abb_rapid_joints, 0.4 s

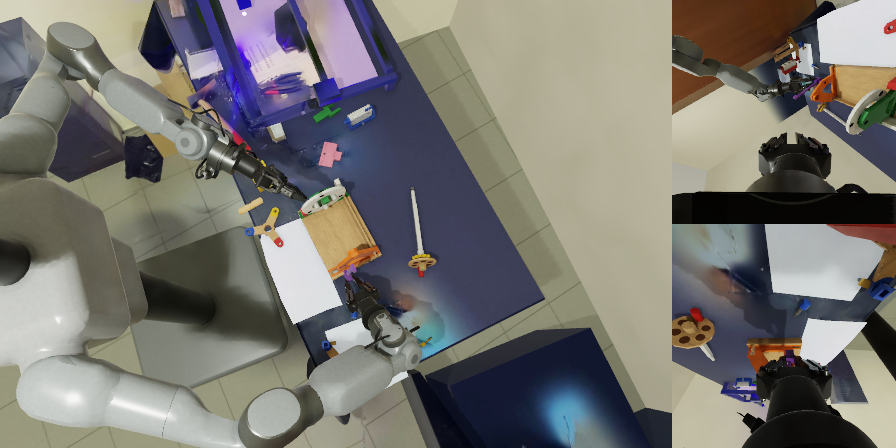R joints 18 53 -92 44 -118 -22 66, 558 -169 80, -8 70 -71, -99 -11 0, 20. L joints 16 -26 39 -119 62 3 5, 505 29 317, 63 -75 -20, 30 47 -83, 22. Camera 461 -308 1344, 9 23 -97, 93 -36 0
T_ROB_R: MoveAbsJ [18.3,53.4,-92.5,44.0,-117.9,-22.2,65.6], vmax, fine, tool0;
T_ROB_R: g_MoveTo 19.9;
T_ROB_L: MoveAbsJ [15.9,-26.3,39.5,-119.0,61.7,3.3,4.6], vmax, fine, tool0;
T_ROB_L: g_MoveTo 22.3;

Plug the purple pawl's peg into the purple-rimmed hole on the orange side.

T_ROB_R: MoveAbsJ [17.4,53.2,-90.3,43.9,-119.2,-21.7,66.1], vmax, fine, tool0;
T_ROB_R: g_MoveTo 0.0;
